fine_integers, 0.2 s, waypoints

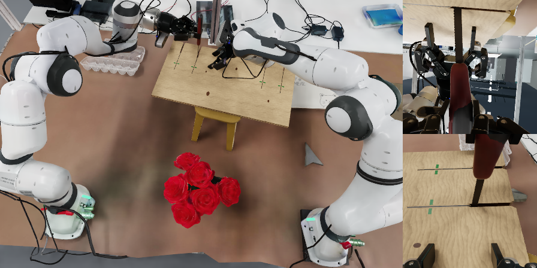R 619 -6 257, 11 63 -77, 98 -18 0, 71. L 660 60 367, -16 -98 -13, 99 -15 -8, 30. Camera -206 -18 1196, 44 3 -90, 9 -100 2
61949,-594,25723,-19977,-16724,-7176,7066,66044,6007,36673,13940,12907,-13092,2968

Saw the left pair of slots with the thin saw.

62162,-378,24316,-19836,-16719,-7188,7033,63648,6827,41785,14563,12399,-12454,16
